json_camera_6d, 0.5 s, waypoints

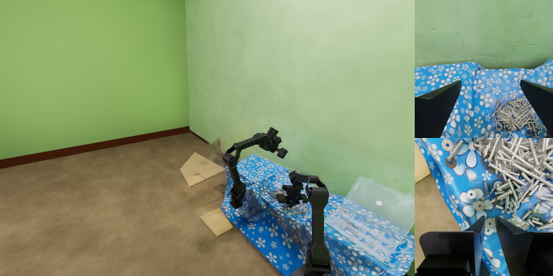R 517 435 1272, -9 86 51, 99 4 11, 15. L 495 107 1397, 67 43 61, 51 32 -79, 86. Camera 917, 0 -93 -37
{"right": {"position": [0.517, 0.435, 1.272], "rotation": [-0.074, -0.514, 0.855, 0.993, 0.039, 0.110], "gripper": 0.015}, "left": {"position": [0.495, 0.107, 1.397], "rotation": [0.536, -0.844, 0.003, 0.514, 0.324, -0.794], "gripper": 0.086}}

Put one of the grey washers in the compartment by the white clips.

{"right": {"position": [0.590, 0.400, 1.204], "rotation": [0.127, -0.546, 0.828, 0.992, 0.087, -0.094], "gripper": 0.013}, "left": {"position": [0.495, 0.107, 1.397], "rotation": [0.536, -0.844, 0.002, 0.514, 0.324, -0.794], "gripper": 0.086}}
